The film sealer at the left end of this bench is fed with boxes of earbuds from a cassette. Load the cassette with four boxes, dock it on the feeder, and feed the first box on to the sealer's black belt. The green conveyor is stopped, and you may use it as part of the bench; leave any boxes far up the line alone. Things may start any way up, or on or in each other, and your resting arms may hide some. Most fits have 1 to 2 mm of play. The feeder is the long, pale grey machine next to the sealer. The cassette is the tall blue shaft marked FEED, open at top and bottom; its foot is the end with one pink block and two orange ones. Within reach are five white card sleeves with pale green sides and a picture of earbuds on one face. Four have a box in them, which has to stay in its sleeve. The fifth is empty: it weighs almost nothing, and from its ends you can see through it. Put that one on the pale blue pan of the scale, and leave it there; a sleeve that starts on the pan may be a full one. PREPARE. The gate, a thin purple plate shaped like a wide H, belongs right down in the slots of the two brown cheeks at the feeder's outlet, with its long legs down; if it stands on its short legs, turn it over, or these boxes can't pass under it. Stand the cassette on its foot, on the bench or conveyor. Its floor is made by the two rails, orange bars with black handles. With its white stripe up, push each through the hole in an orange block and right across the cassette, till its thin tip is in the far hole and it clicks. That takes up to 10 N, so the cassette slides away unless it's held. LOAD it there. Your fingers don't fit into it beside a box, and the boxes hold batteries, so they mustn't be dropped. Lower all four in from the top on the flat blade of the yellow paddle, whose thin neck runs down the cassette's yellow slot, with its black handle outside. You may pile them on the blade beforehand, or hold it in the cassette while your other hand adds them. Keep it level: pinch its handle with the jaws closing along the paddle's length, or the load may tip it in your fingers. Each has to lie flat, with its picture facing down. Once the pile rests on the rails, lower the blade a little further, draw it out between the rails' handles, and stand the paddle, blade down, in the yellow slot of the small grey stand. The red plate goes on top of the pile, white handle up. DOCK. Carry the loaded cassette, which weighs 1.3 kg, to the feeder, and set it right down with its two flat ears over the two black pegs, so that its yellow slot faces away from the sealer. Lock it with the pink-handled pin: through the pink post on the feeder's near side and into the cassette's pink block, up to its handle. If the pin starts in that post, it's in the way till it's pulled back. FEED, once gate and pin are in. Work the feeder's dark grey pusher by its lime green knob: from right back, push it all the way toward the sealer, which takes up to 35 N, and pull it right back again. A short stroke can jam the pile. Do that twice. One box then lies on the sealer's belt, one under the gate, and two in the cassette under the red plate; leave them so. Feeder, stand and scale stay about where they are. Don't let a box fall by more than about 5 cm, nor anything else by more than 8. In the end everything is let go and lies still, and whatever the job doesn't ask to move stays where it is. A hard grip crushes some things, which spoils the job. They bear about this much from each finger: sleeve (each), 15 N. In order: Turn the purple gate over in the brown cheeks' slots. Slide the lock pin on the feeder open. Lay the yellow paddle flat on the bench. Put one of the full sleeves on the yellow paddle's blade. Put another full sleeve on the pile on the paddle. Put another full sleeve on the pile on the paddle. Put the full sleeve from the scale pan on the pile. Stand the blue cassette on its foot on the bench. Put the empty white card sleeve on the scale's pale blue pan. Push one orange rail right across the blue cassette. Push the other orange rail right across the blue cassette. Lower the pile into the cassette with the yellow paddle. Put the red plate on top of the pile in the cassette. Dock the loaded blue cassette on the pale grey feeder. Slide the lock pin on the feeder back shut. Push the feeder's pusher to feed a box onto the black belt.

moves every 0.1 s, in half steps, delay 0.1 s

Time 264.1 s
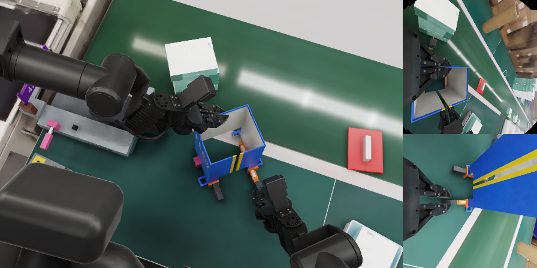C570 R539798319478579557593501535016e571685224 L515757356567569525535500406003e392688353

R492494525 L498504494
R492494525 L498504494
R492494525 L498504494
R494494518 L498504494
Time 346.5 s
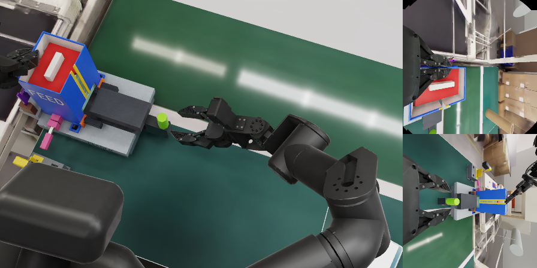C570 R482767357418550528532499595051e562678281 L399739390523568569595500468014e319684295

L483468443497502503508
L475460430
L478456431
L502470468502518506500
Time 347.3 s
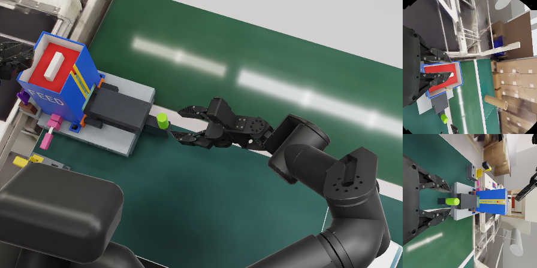C570 R482767357418550528532499595051e562678281 L403722382536563569586507449028e317686289

L536512488508538514500
L537516482508536514500
L536520478506536515500
L532528473507536517500
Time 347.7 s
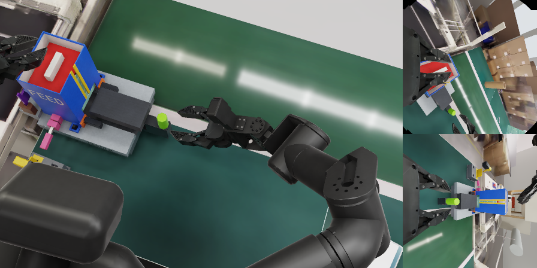C570 R482767357418550528532499595051e562678281 L411719382550559564569518430028e318685291

L529532469505534517500
L529534468505534517500
L529528469509534516500
L528530466509534516500
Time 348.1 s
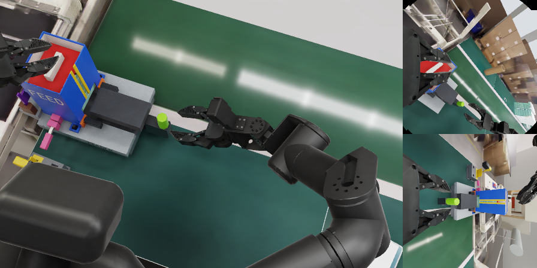C570 R482767357418550528532499595052e562678281 L418720379559559556546532417028e318685292

L526532464507534517500
L519536464507532517500
L519536464509532516500e500508492
L516538460509532516500
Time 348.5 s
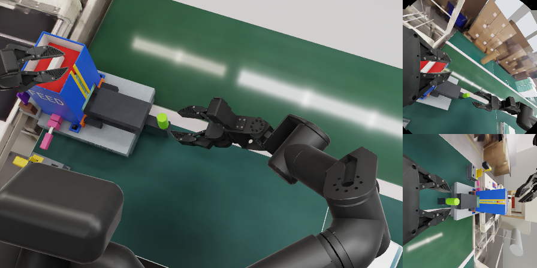C570 R482767357418550528532499595052e562678281 L424722373565560546520545413028e318684292

L515536463509532516500
L511540462507530517500
L509544463507530519500
L505544464509530518500
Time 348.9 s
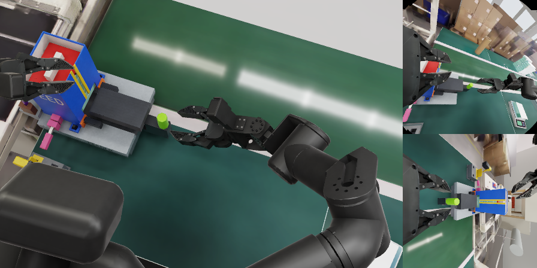C570 R482767357418550528532499595052e562678281 L428725367568563537493556417028e318685290

L502546462509530518500
L497548464507528519500
L495548466508528521500
L492548469510528520500
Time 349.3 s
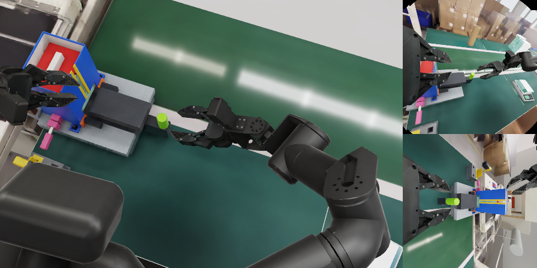C570 R482767357418550528532499595052e562678281 L429730360567569528467562429028e318684290

L491550467510528520500
L485552469508528521500
L485552469508528521500
L480552472510528520500
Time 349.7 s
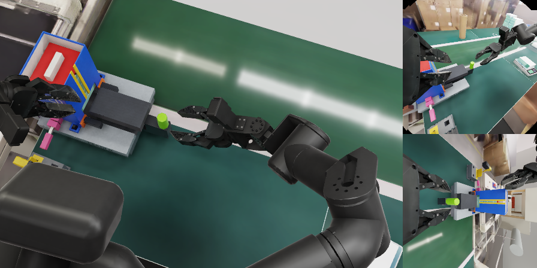C570 R482767357418550528532499595052e562678281 L428737354562575521443562446028e318683291

L478554471510528522500
L474556474508526523500
L474556474508526523500
L469556477510526522500
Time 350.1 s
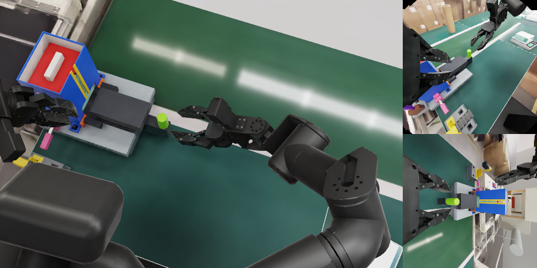C570 R482767357418550528532499595052e562678281 L424745350554583517424556467028e318682292

L467556478510526522500
L464558481509524525500
L462558481509524525500
L460560482511524524500
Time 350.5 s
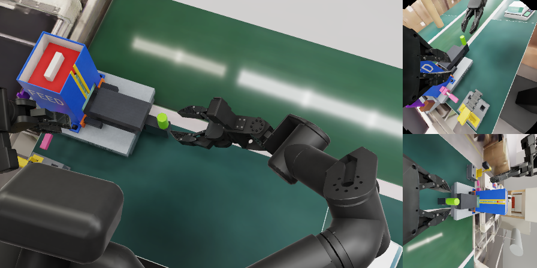C570 R482767357418550528532499595052e562678281 L417754347542589517411544490028e318682294

L457560485511524526500
L455560485509524527500
L455560487509522527500
L456558489509520525500
